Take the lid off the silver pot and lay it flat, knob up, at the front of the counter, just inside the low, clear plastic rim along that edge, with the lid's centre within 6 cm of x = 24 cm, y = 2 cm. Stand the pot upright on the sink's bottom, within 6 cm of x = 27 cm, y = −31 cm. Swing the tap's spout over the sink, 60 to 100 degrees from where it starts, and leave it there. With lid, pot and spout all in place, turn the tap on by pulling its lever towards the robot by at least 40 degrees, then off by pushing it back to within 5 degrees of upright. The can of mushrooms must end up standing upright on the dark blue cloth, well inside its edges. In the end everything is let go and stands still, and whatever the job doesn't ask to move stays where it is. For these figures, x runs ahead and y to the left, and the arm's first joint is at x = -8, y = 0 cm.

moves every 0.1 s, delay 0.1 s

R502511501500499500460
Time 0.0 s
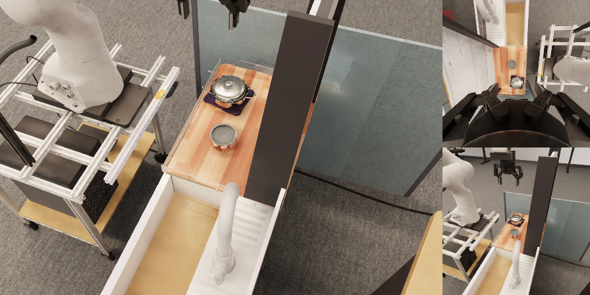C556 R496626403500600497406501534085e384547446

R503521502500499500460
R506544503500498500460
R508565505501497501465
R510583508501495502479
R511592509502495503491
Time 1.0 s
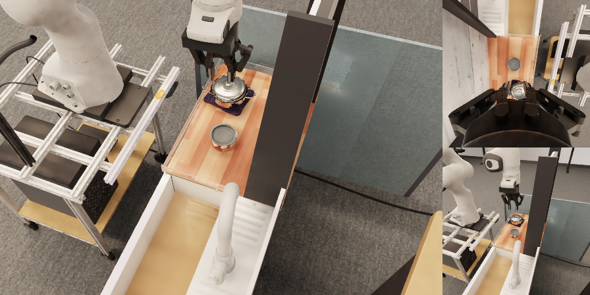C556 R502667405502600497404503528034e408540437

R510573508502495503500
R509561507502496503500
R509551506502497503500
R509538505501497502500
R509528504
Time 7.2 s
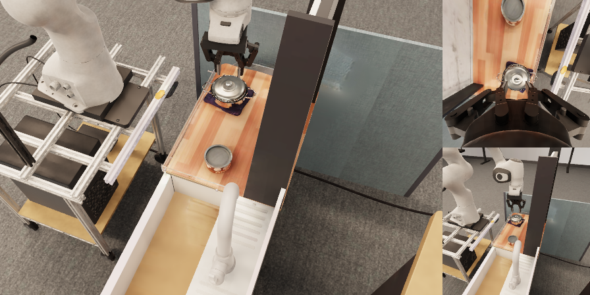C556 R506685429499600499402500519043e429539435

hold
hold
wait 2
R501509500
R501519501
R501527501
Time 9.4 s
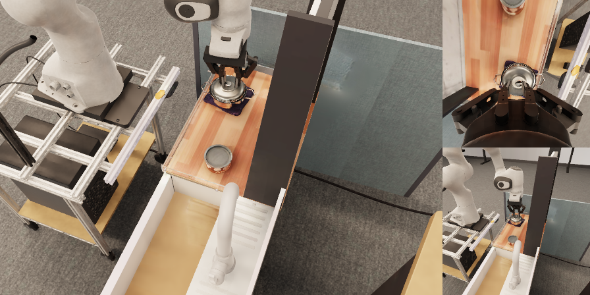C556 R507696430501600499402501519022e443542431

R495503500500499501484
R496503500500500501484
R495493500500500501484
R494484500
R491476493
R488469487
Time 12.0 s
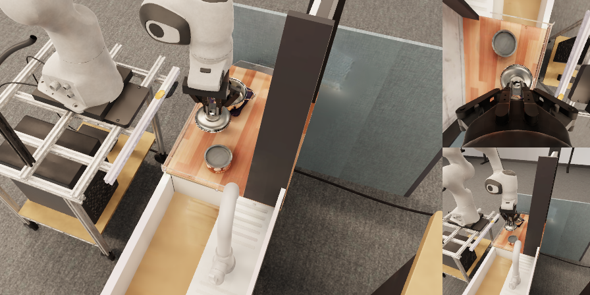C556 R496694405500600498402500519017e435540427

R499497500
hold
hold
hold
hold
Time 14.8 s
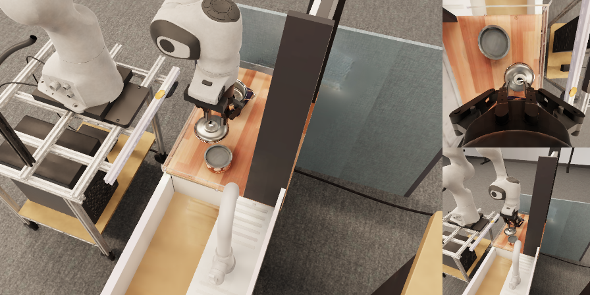C556 R499699406494600502412494548032e446544423

R521465531503539503500
R526479539503537504500
R525494539503527503500
R523504536503518503500
R516509528504510502500
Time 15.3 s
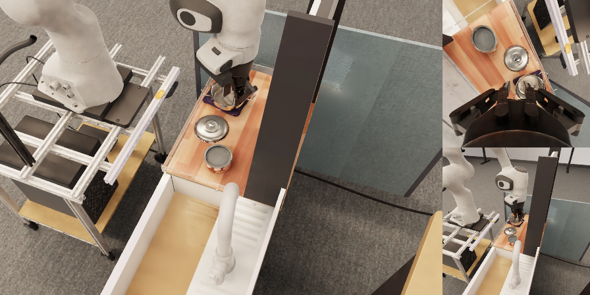C556 R508691415494600504437493578032e440541428

R511511521504506502500
R506508513503503501500
R503503508502502501500
R501499506
R500496506
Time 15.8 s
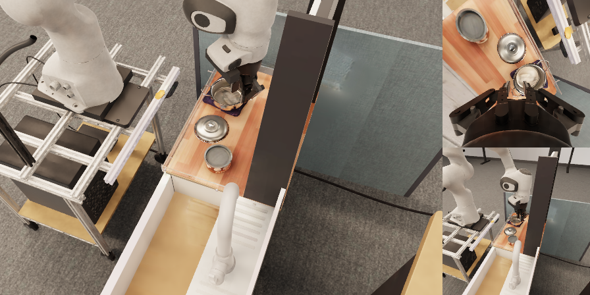C556 R512696420492599507442490581032e447543426

R499495505
R499494505
R498495505
R498495504
R498495502
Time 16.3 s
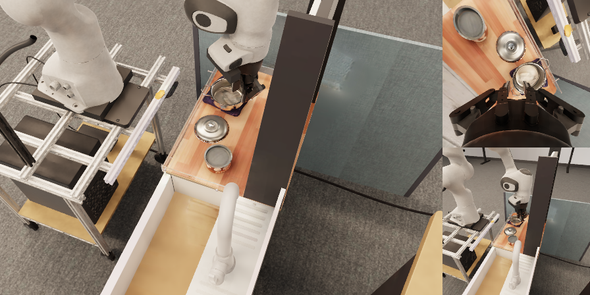C556 R513696421492599508443489581032e447544426

R497495500
R497495499
R498496499
R498497499
R498499499
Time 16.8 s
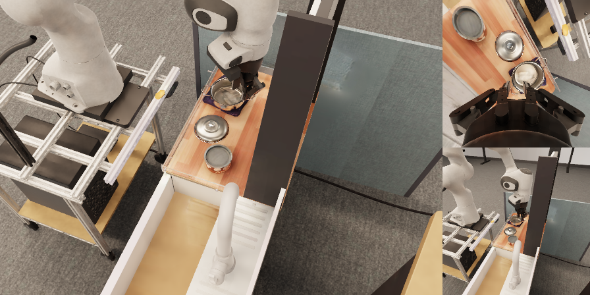C556 R513694421492599508443489582032e446543427

R497501499
R497501499
R497502499
hold
hold
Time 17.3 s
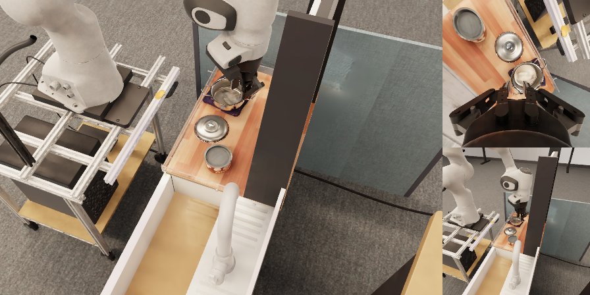C556 R512694422492599508443489581032e446543427

hold
R501500499
R501500499
hold
hold
hold
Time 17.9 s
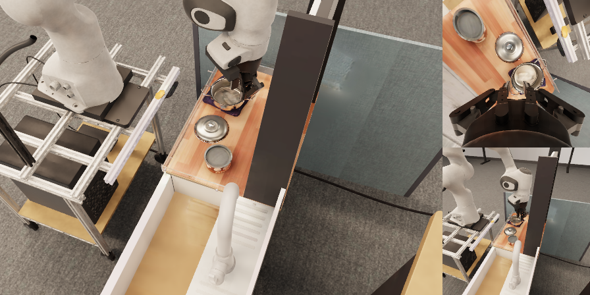C556 R512694421492599508443489581032e446543427

hold
hold
R501507496
R501514491
R501524491
R501533493
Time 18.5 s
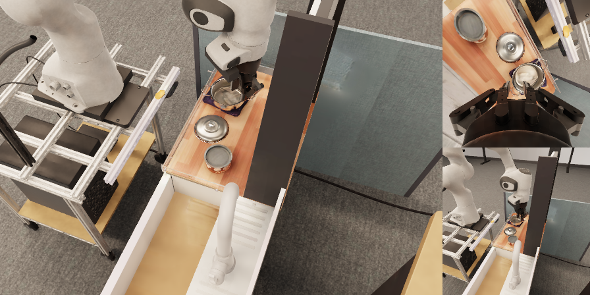C556 R512695420493599508443490581032e446543427

R501534496
R502531498
R503525498
R505519498
R507514497
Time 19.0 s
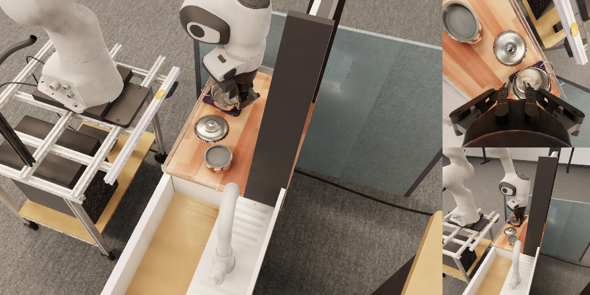C556 R511702420493599508444490582032e452546424

R508513497
R508512497
R507512497
R507511497500499501468
R507511497500499501468
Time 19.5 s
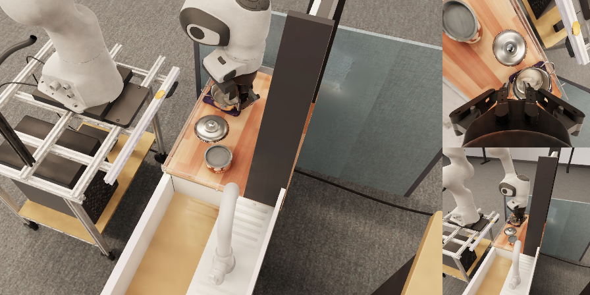C556 R511703420494599508444490582032e453546424

R507511497500499501470
R506511497500499501484
R506511497500499501491
R504510498500499501491
R502498498500502501491
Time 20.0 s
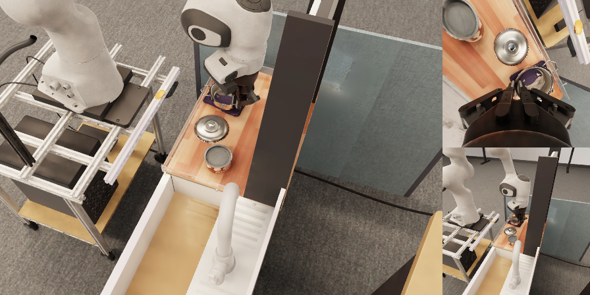C556 R512703419494599508444490582009e454547423

R501487499500504501491
R497470495500510501491
R493454491500515501491
R485452474500519501491
R477456460499520500491
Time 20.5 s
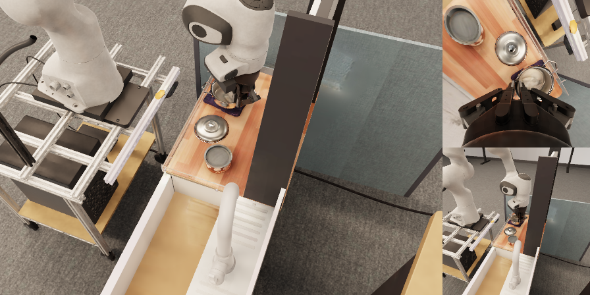C556 R512697417494599509451489586009e449545424

R467469442499522500491
R459482432500524501491
R456491427501524501491
R457495426501523501491
R460496426501522501491
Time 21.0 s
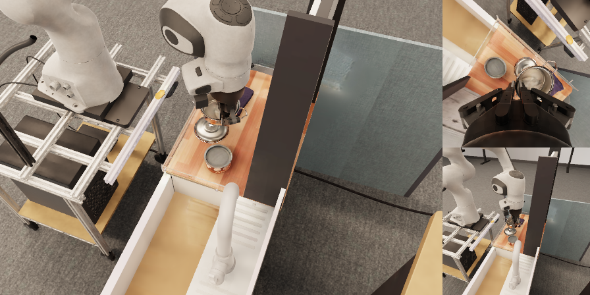C556 R500690390497600509477490597009e438541422

R463496427501521501491
R467496427501520501491
R471496425501520501491
R474499423501520501491
R475501421502520502491
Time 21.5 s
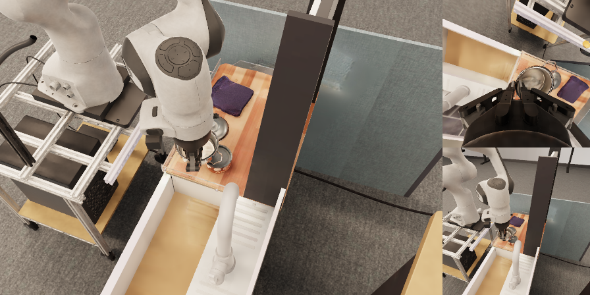C556 R485688361501600509505491599009e435542415

R476504420502520502491
R477505419503520502491
R480512422503521501491
R482518426503522500491
R487533440503517500491
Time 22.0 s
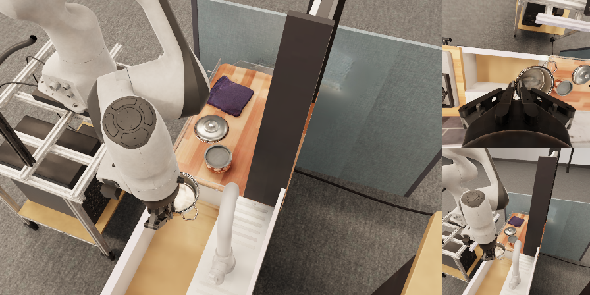C556 R474689334502600508529491595009e438546404

R492546454503511501491
R499559472503506501491
R505566484502503500491
R509568493
R510565497
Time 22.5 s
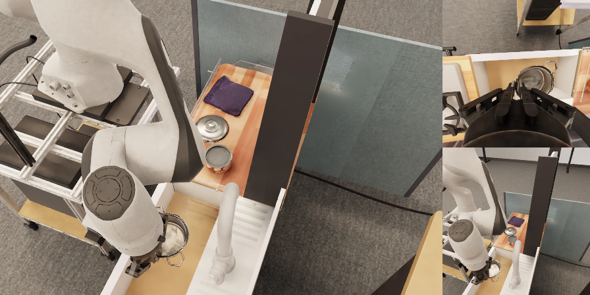C556 R468709320502600510540490591009e447559387

R510555497
R509545495
R509531494
R509520494
R510509495
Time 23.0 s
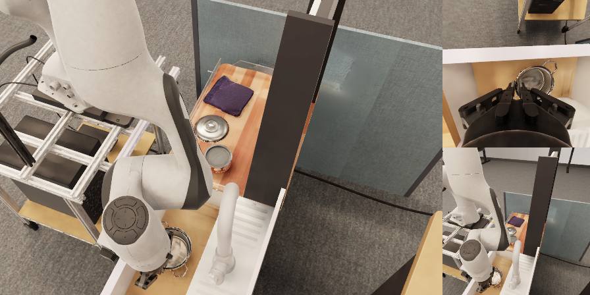C556 R468726320501599510540490591009e452570377

R510502496
R510498497
R509497497
R509497498
R507498499
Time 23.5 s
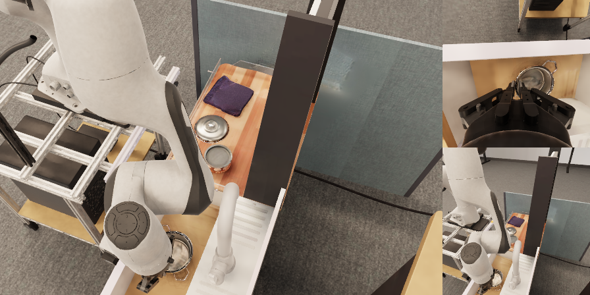C556 R469728319502599510540490591009e453572376

R504498500
R502499500
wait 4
R501505500
R502511498
R501513498
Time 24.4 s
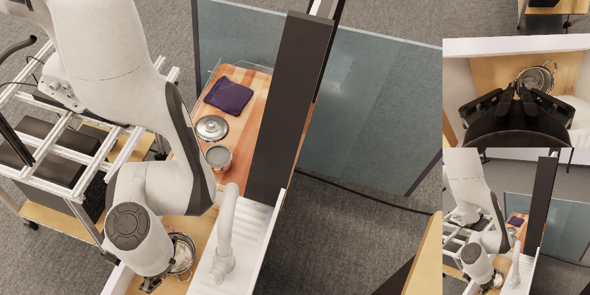C556 R471727319503599510541489591009e453572375

R501515497
R500513497
R500511497
R500509497
R500508498
